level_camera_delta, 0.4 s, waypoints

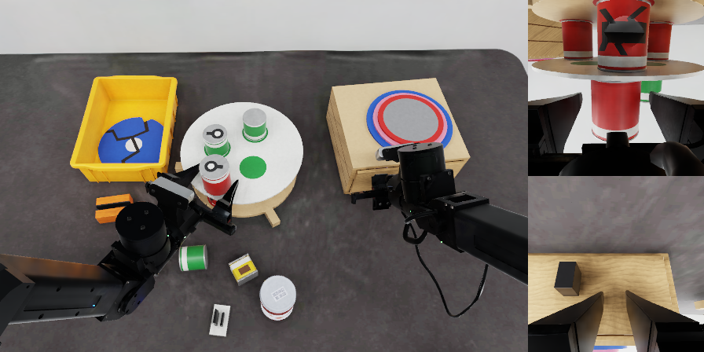R 224 672 382, -7 76 64, -99 0 -10, 21. L -87 611 363, 49 16 85, -87 2 50, 69. Camera 734, -1 86 51, 100 1 0

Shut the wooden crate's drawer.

R499497511502500500499 L500500500500500500501
